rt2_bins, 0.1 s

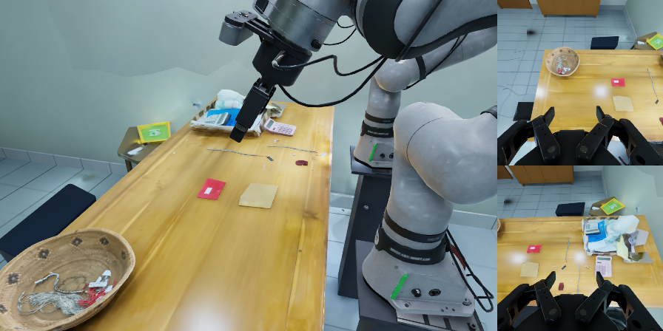R 351 -360 395, 48 1 -88, -1 -100 -2, 89. L 345 365 386, 46 0 -89, 2 -100 1, 89. Camera 203 850 603, 22 -84 -50, -97 -25 0

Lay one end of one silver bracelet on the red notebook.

0 132 130 124 128 130 128 114 128 128 128 128 128 128 0
